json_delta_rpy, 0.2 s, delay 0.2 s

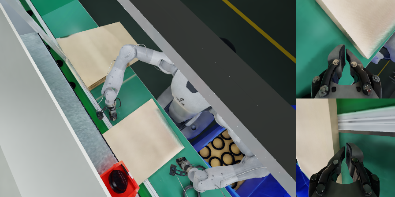R 541 -243 30, 40 50 -77, -5 -82 -56, 0. L 338 292 31, -1 -58 -82, -60 -65 47, 0. Camera 462 89 1239, -19 -24 -95, -78 63 0

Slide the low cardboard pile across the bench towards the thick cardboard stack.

{"right": {"position": {"x": 1.0, "y": 0.8, "z": -4.2}, "rotation": {"roll": 0.3, "pitch": 0.4, "yaw": -0.1}}, "left": {"position": {"x": -0.1, "y": -2.1, "z": -3.9}, "rotation": {"roll": -0.1, "pitch": -0.2, "yaw": -0.6}}}
